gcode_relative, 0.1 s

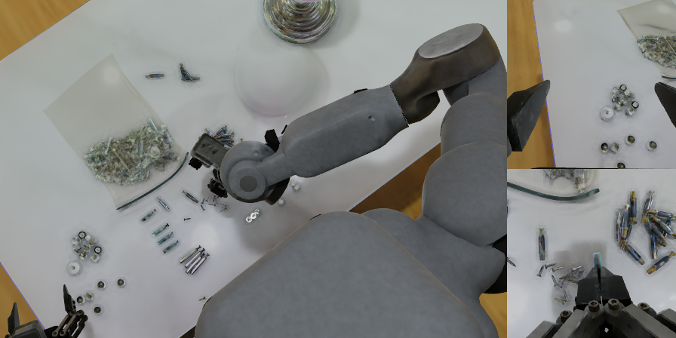R 311 -54 59, 24 10 -97, 39 -92 0, 5. L 301 329 195, 79 -24 -57, -28 -96 1, 88. Camera 100 16 1420, 13 -10 -99, -59 -80 0

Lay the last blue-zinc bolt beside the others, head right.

T1 G91 G1 X-1.6 Y13.4 Z-1.1 A0.1 B0.3 C4.0 S0.0
